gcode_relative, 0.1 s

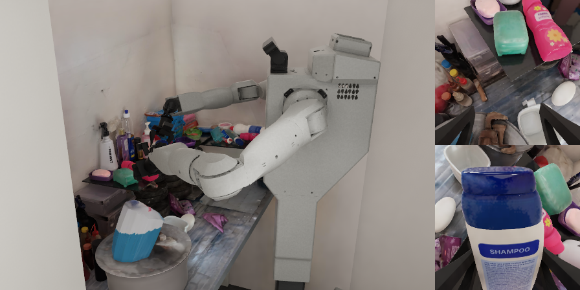R 633 -219 395, 18 60 -78, 89 25 39, 63. L 617 89 392, 51 -55 -66, -73 -69 0, 71. Base. Camera 156 1581 1077, 10 -93 -34, -99 -11 0

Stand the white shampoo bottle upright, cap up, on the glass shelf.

T1 G91 G1 X1.9 Y-0.2 Z7.2 A3.9 B-0.1 C-2.8 S22.8
T2 G91 G1 X0.0 Y0.0 Z0.0 A0.0 B0.0 C0.0 S71.9
